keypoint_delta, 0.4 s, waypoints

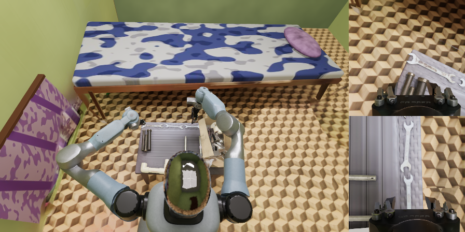R 153 1174 780, -13 99 0, 2 0 100, 60. L -235 1127 689, 1 92 38, 90 -17 40, 59. Camera 1278, 1 82 57, 100 -1 0

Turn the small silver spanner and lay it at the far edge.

done
